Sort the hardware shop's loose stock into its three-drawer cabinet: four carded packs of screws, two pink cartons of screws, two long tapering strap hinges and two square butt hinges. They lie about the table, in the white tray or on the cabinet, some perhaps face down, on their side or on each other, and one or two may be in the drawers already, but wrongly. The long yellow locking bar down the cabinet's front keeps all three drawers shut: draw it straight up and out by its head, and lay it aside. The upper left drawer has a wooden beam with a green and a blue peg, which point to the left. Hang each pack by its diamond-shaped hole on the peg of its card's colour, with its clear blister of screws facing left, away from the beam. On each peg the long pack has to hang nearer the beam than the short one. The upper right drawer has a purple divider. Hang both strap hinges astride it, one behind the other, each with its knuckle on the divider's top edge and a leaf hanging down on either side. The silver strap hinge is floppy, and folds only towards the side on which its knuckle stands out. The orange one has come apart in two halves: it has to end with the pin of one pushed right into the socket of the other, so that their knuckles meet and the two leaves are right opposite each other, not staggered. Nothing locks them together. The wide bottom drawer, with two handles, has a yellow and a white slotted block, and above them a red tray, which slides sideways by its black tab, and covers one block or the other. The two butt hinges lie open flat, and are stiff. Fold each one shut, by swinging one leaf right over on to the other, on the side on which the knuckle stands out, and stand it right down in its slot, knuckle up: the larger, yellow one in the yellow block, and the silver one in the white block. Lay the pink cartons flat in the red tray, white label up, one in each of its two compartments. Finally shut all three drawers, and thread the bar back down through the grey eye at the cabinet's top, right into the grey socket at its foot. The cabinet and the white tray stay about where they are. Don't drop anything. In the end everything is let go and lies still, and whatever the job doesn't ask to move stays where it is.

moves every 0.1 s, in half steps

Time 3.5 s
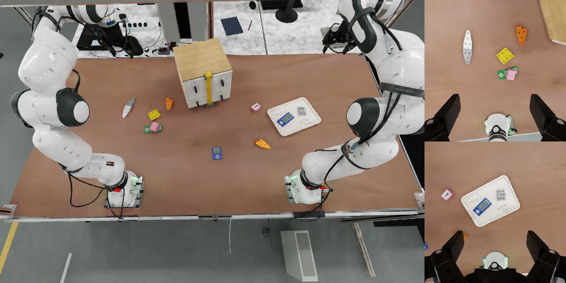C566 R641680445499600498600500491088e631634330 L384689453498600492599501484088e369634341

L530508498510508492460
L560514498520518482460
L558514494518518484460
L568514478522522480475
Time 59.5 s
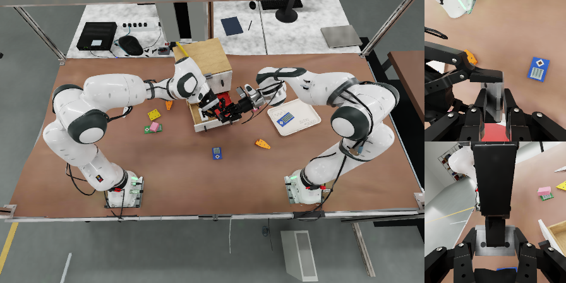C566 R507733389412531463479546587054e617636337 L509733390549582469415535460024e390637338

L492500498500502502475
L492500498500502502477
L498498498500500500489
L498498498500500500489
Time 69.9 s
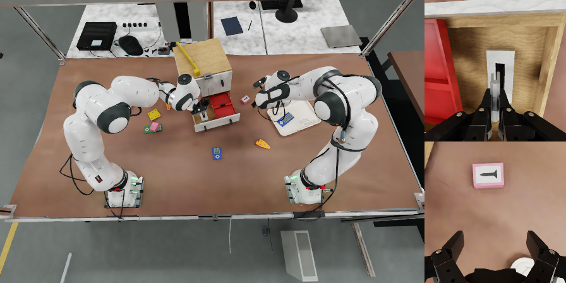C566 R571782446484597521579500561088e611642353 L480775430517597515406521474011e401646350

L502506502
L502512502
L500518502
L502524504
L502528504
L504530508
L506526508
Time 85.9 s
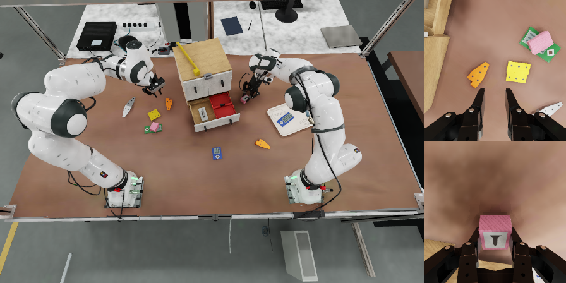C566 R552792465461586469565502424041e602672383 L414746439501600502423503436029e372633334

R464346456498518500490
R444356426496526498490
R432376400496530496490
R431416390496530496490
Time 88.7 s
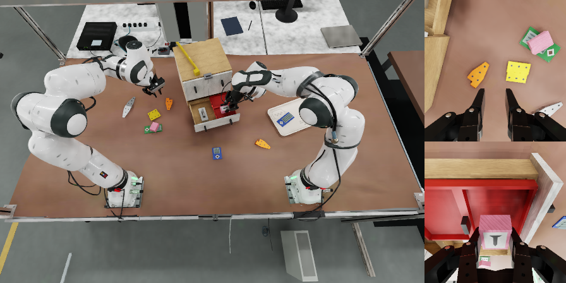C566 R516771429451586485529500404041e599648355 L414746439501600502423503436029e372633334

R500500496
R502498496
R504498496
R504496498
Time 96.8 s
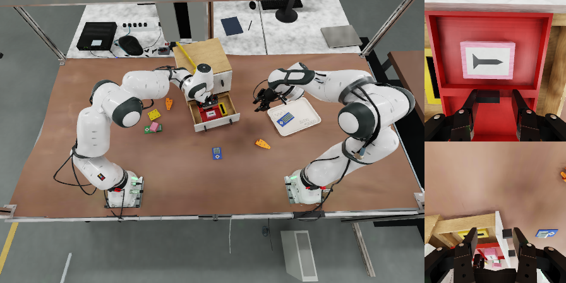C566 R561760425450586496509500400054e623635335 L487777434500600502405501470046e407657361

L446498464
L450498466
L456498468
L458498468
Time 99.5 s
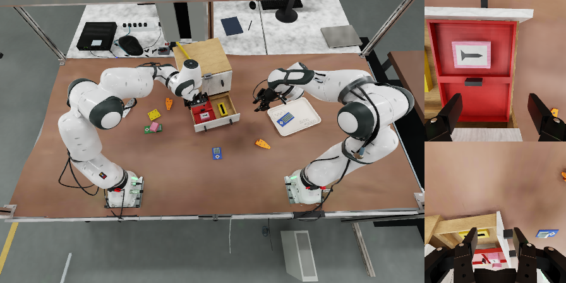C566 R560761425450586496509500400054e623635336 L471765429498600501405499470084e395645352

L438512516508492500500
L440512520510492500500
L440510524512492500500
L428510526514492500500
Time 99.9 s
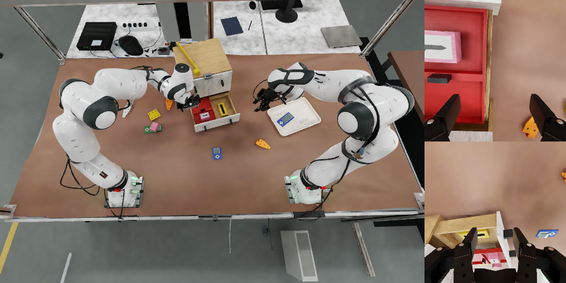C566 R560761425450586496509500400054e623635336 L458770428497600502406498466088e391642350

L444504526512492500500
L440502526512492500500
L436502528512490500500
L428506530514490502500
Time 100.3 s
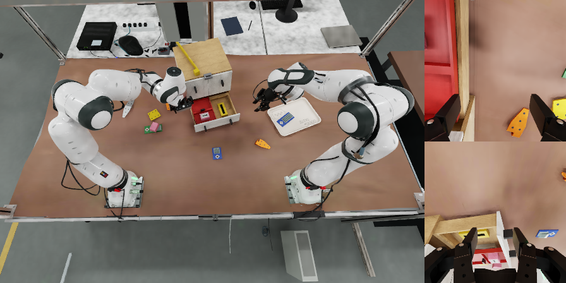C566 R560761425450586496509500400054e623635336 L447773428496600504407497463088e388640348

L444502530512490500500
L442502528514490500500
L438502528514488500500
L428504530514488502500
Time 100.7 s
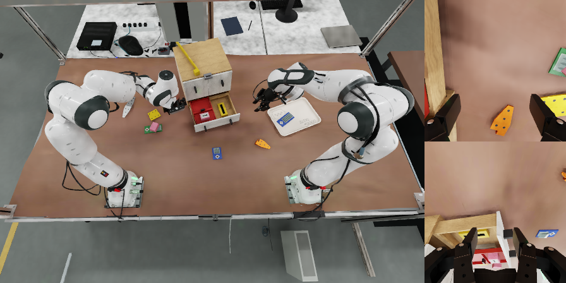C566 R560761425450586496509500400054e623635336 L437776428494600506408497461088e385639347

L444500530512488500500
L442500530514488500500
L438500532514488500500
L428504532514486500500
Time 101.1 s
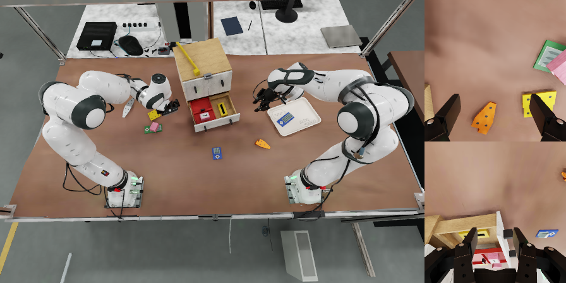C566 R560761425450586496509500400054e623635336 L424780428492599509410497457088e382638346

L444498532514488500500
L442500534514488500500
L438500534514488500500
L432502534514486500500
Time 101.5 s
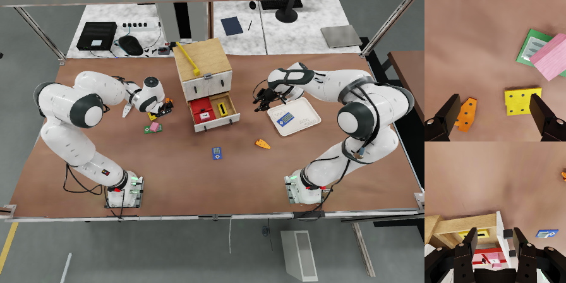C566 R560761425450586496509500400054e623635336 L413783428491599511411497454088e380637346

L444498534514488500500
L450496534512488500500
L460494534512490500500
L464492536512490500500
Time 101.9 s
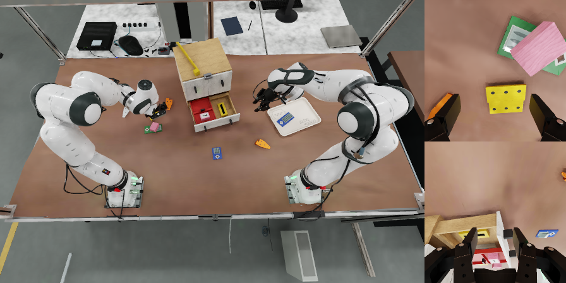C566 R560761425450586496509500400054e623635336 L404786428490599513413497451088e378637346

L468490538512490500500
L474488538512490500500
L480488538512492498500
L484486538510492498500
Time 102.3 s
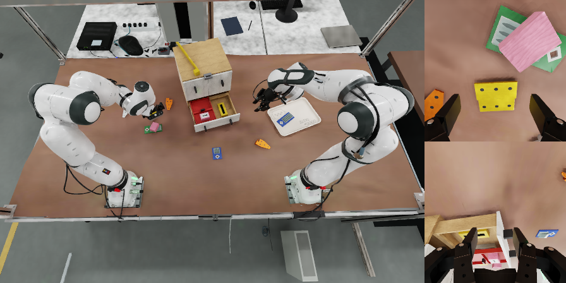C566 R560761425450586496509500400054e623635336 L399787428489598514414498450088e377637347

L486486538510492498500
L484486538510494500500
L484486540510494500500
L490486540510494500500
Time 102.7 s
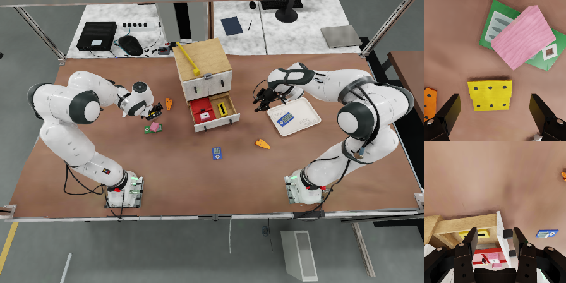C566 R560761425450586496509500400054e623635336 L397788428489598514414497449088e376637347

L496484540510494500500
L500484538510494498500
L502484538510494498500
L502484538510494498500
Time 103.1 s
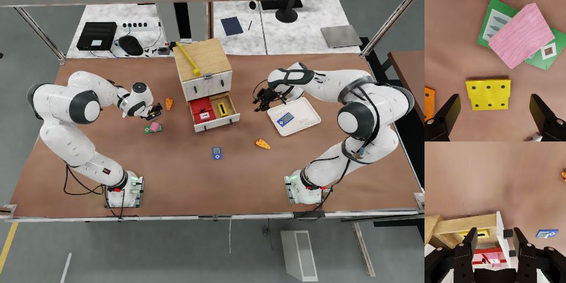C566 R560761425450586496509500400054e623635336 L396788428489598515414498449088e376637347

L502482538510494498500
L502484536508496500500
L504488528
L504492520
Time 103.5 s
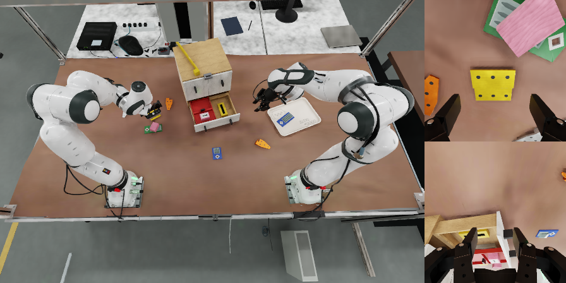C566 R560761425450586496509500400054e623635336 L396786432489598519415501447088e376637347

L504498510
L504502502
L502506498
L500506496
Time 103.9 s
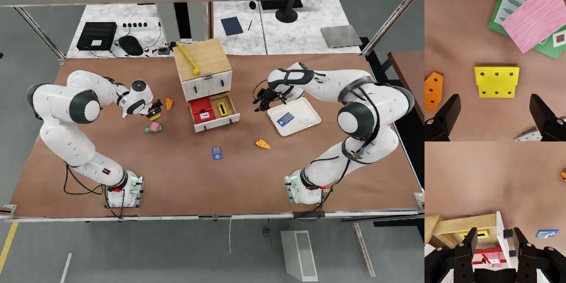C566 R560761425450586496509500400054e623635336 L397785433489597519415501447088e376637347

L498506498
L498506498
L498504500
L500504502
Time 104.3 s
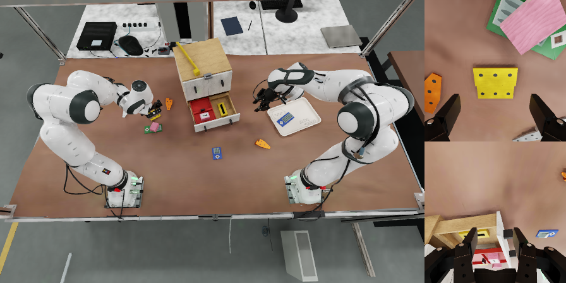C566 R560761425450586496509500400054e623635336 L396785433488598519415500447088e376637347

hold
L500504502
L500504502
L500504502
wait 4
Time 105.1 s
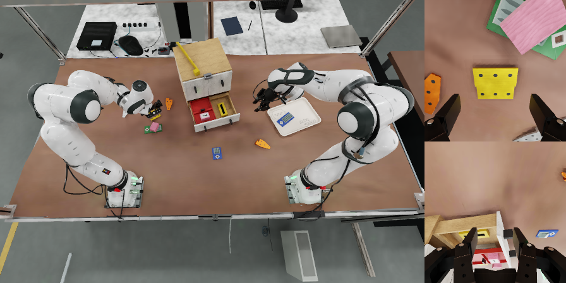C566 R560761425450586496509500400054e623635336 L396786433488598519415500447088e376637348

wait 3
L500504500
L500510500
L500514500
L500518500
L502520504
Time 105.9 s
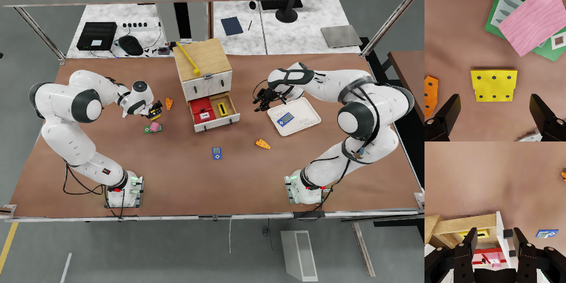C566 R560761425450586496509500400054e623635336 L396787432488598518415499447088e377638349

L502520504
L502520506
L502520506
L502518506
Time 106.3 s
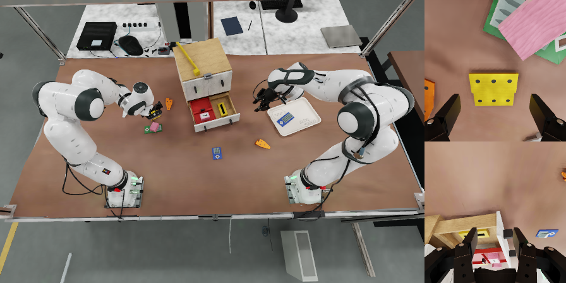C566 R560761425450586496509500400054e623635335 L396790433488598518415499447088e378639351

L504518504
L504520504
L504518504
L504520504
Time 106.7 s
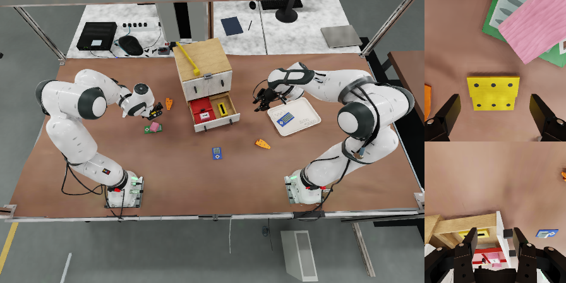C566 R560761425450586496509500400054e623635335 L396792433488598518415499447088e378640353

L504520504
L504518504
L504518504
L504518506
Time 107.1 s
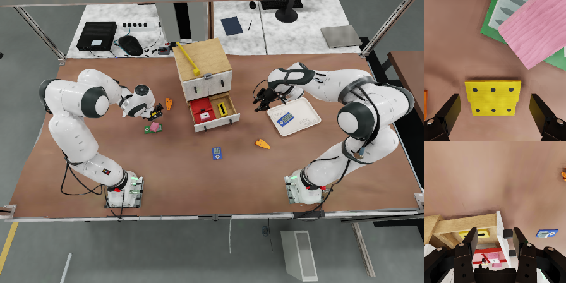C566 R560761425450586496509500400054e623635335 L395795433488598518415499447088e379641355

L504516506
L504518506
L504520504
L504518504
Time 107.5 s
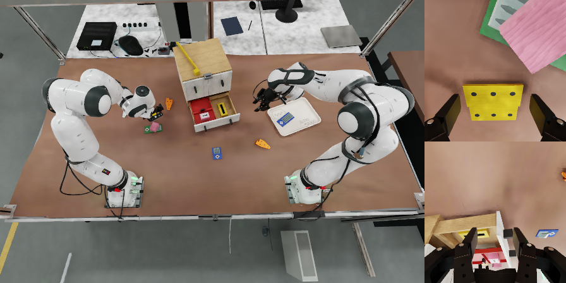C566 R560761425450586496509500400054e623635335 L395797433488598518415499447088e380643357

L504516504
L504514504
L506512504
L506512504
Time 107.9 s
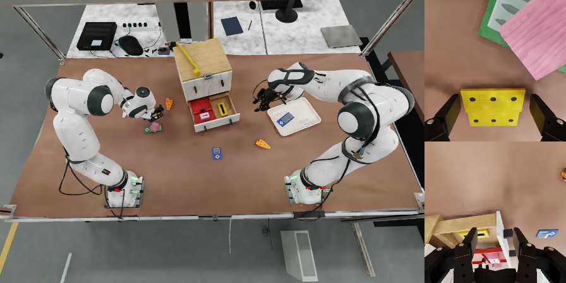C566 R560761425450586496509500400054e623635335 L395800433488598518415499447088e381644359

L506510504
L504510502
L504510502
L504510502
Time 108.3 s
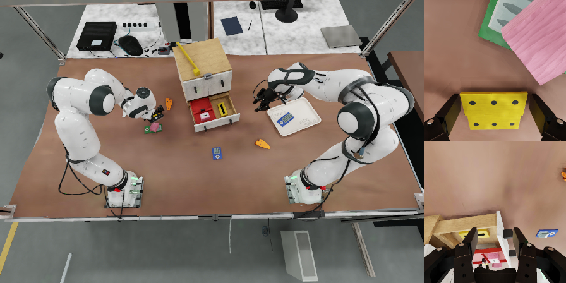C566 R560761425450586496509500400054e623635335 L395801433488598518415499447088e382644360

L500500500500500500500
hold
hold
hold
R490486490512488504486 L502494500
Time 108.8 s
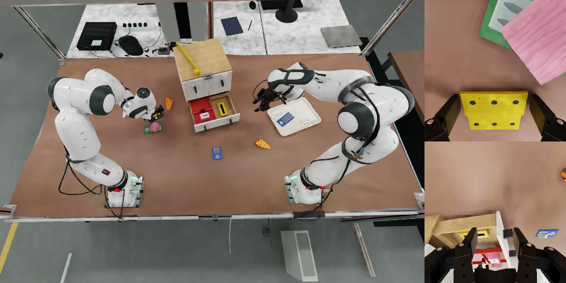C566 R560761425450586496509501400054e624635335 L395801434488598518415499447088e382645360

R482470480522476506486 L502488500500500498500
R474456470532468510486 L502488500
R468446466538464512500 L502488498
R466444462542464512500 L502488498
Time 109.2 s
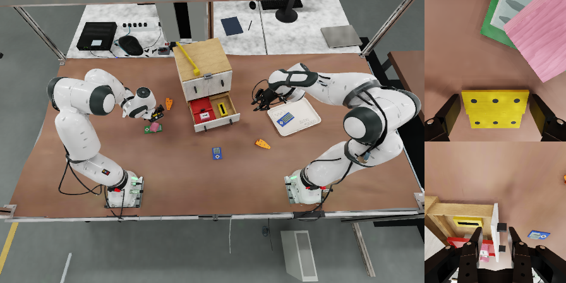C566 R558756422447585498523512403040e626634331 L395800434488598518415499447088e382645360

R466444462542462512500 L502490496
R466446462542462512500 L502490496500500498493
R466446462542462512500 L500490496500500498493
R466446464542462512500 L500490496500500498460
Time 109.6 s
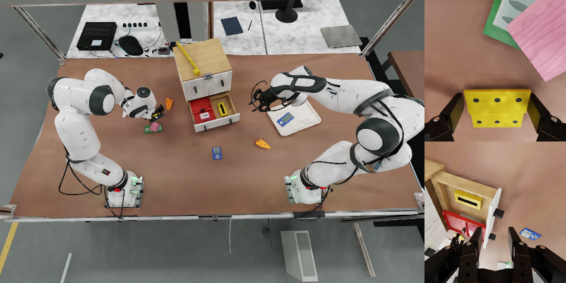C566 R553747416442581503543534416040e632633321 L396800434488598519415500447081e382644360

R466446464540462512500 L498492494500498498460
R466446464540462512500 L496492494500500500460
R466446466540462514500 L496500490498500500460
R468450468538466512500 L504468490500502500460
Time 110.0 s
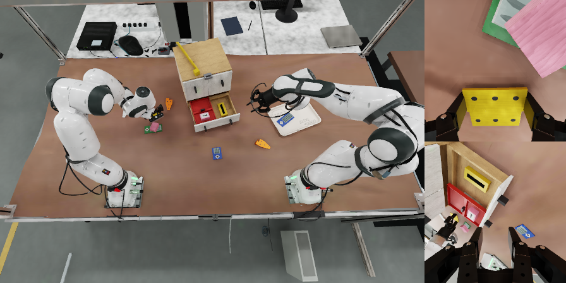C566 R548740410437577506556551435040e638634315 L396799434488598519416500446073e381644359

R472456472534470512500 L508438492500502500460
R474460476530474510500 L510410492502504500490
R474460476530474510500 L530400486508512500490
R474458478530474512500 L548402476514520500490
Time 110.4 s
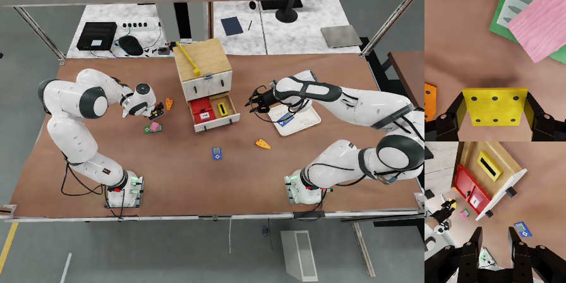C566 R545734406433574507563562453040e643635311 L398791434488597520414500449073e379640353

R474462480528476512500 L556420468514522500490
R476462480528476512500 L568436462516528500490
R476462480528476510500 L576446462520528502490
R476460480526478510500 L580450466520528502490
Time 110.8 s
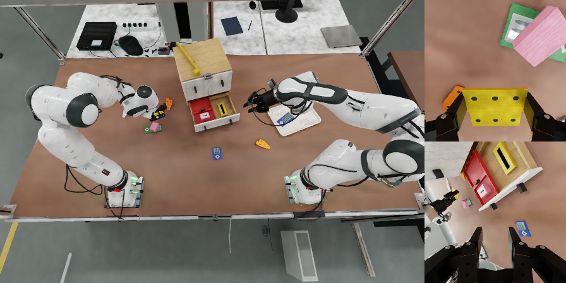C566 R542730402429570506566569471040e647636308 L407782429490595528408502462073e376636343

R474458478526476512500 L588450468522528500490
R474458478526476512500 L592448468522530498490
R476460478526476512500 L590448470522530498490
R476460478526476512500 L590446468522530498490
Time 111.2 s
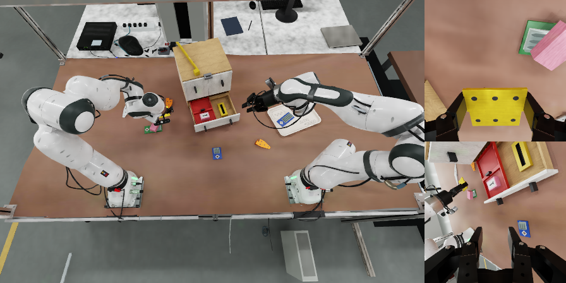C566 R539724399426567506566574489040e650637306 L419777424494592538403503477073e376634338

R474458476526474512500 L590444468524532498490
R474458476526474512500 L588444468524530498490
R474458476526474512500 L588444468522530498490
R474456474526474514500 L590444468522530498490
